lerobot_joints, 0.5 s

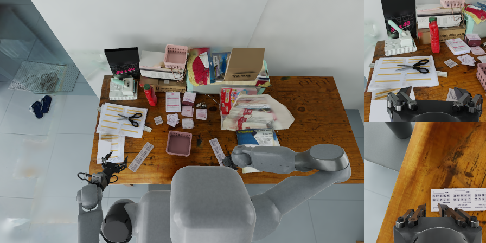R joints 50 30 -129 124 16 -31 -33, 271 -275 47, 1 0 -100, 93 37 0, 28. L joints 116 -69 -72 -136 -24 33 31, 303 342 208, 80 -19 -56, -24 -97 -1, 89. Camera 35 24 1322, 38 -2 -92, 0 -100 2
{"right_j1.pos": 50.1, "right_j2.pos": 30.3, "right_j3.pos": -128.5, "right_j4.pos": 123.6, "right_j5.pos": 16.4, "right_j6.pos": -31.1, "right_j7.pos": -33.3, "right_grip.pos": 31, "left_j1.pos": 115.5, "left_j2.pos": -69.4, "left_j3.pos": -72.3, "left_j4.pos": -135.7, "left_j5.pos": -24.1, "left_j6.pos": 32.9, "left_j7.pos": 30.6, "left_grip.pos": 100}

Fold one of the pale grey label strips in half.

{"right_j1.pos": 45.6, "right_j2.pos": 33.7, "right_j3.pos": -128.3, "right_j4.pos": 121.2, "right_j5.pos": 19.1, "right_j6.pos": -30.9, "right_j7.pos": -28.4, "right_grip.pos": 27, "left_j1.pos": 115.5, "left_j2.pos": -69.4, "left_j3.pos": -72.3, "left_j4.pos": -135.7, "left_j5.pos": -24.1, "left_j6.pos": 32.9, "left_j7.pos": 30.6, "left_grip.pos": 100}
